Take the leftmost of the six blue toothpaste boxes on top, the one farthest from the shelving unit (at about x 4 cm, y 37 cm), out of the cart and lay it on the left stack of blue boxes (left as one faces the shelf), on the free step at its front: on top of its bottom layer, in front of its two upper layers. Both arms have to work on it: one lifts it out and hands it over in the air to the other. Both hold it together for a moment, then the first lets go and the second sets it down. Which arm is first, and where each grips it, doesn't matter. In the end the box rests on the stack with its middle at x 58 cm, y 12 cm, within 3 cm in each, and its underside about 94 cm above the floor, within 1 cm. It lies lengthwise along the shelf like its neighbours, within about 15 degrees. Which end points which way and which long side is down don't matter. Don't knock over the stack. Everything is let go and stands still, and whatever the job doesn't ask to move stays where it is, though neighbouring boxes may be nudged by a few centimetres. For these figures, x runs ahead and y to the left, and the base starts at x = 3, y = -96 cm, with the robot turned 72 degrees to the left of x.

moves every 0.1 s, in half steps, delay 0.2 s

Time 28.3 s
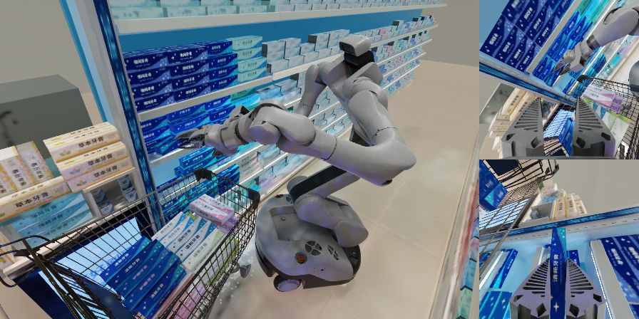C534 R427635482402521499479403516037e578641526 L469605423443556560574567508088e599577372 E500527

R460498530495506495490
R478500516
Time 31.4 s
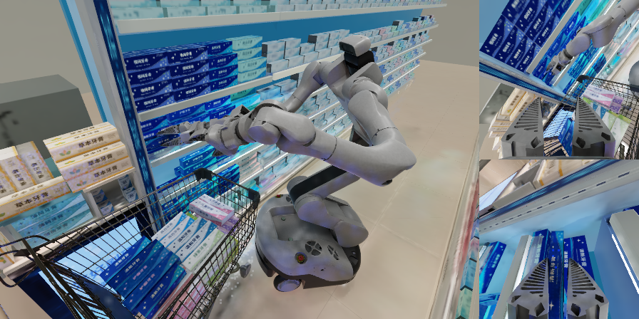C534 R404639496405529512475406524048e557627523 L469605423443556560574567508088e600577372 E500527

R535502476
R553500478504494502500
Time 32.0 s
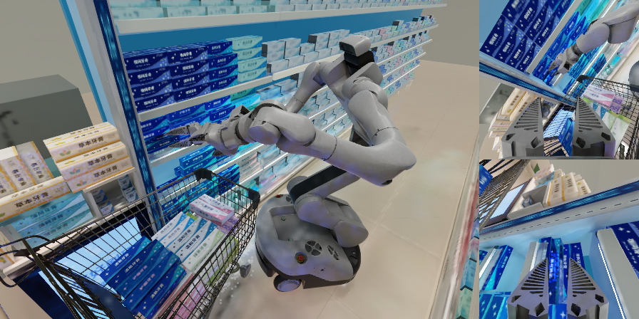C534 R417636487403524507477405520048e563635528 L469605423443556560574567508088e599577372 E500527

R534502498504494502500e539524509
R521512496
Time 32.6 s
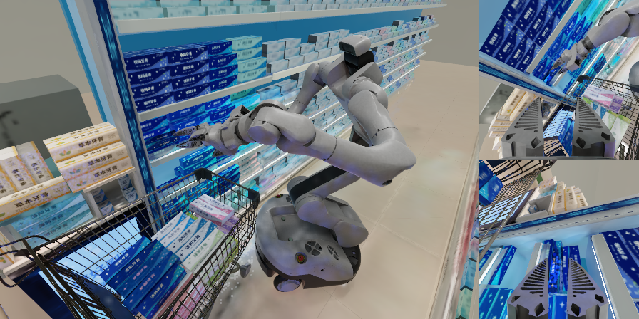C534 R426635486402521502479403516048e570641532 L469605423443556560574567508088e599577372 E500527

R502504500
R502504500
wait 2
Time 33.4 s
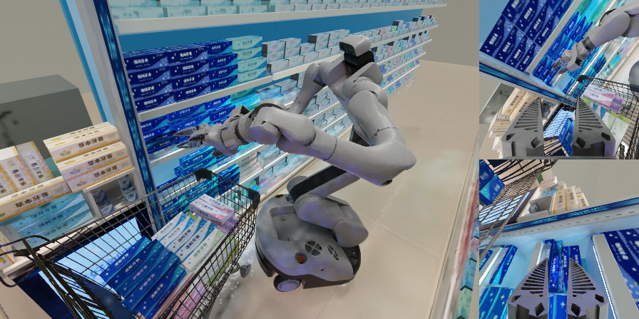C534 R426636486402521502479403516048e570641532 L469605423443556560574567508088e599577372 E500527

hold
hold
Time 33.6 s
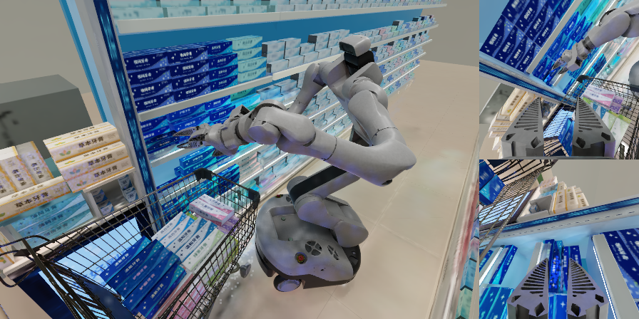C534 R426636486402521502479403516048e570641532 L469605423443556560574567508088e599577372 E500527

hold
hold
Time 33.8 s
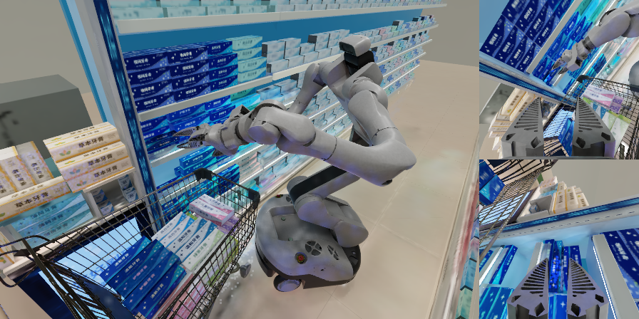C534 R426636486402521502479403516048e570641532 L469605423443556560574567508088e599577372 E500527

hold
hold
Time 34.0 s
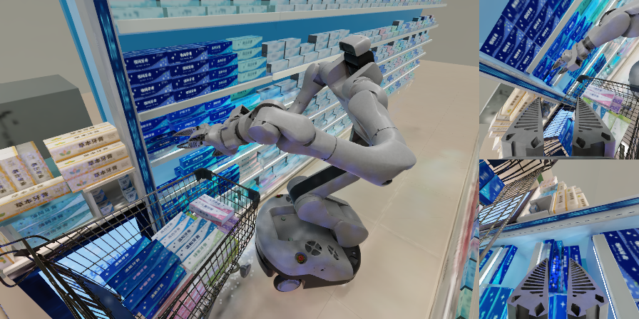C534 R426636486402521502479403516048e570641532 L469605423443556560574567508088e599577372 E500527

hold
hold
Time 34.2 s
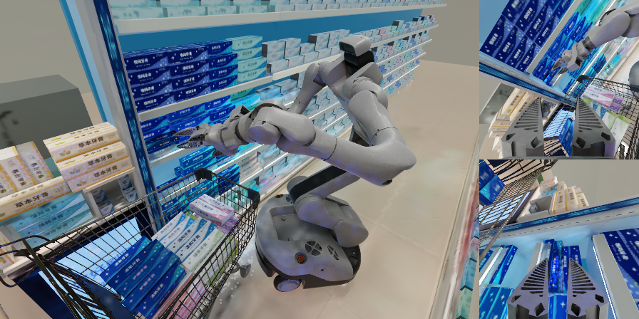C534 R426636486402521502479403516048e570641532 L469605423443556560574567508088e599577372 E500527

done
